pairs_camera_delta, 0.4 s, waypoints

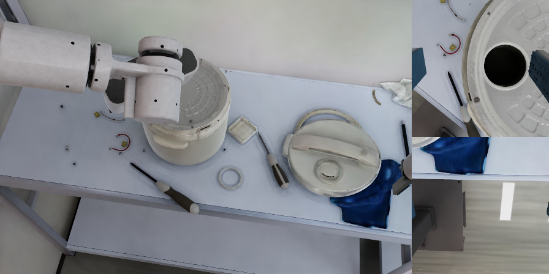R 405 101 819, -2 44 90, 99 13 -4, 94. L -122 -79 891, -20 11 97, 87 -43 23, 75. Camera 983, 0 -47 -88

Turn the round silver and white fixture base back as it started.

R: position x=-1 y=-2 z=-1 rotation rx=+0.0 ry=+0.0 rz=-0.1 | L: position x=-6 y=+15 z=+29 rotation rx=+0.1 ry=+0.0 rz=+0.1 grip=-28
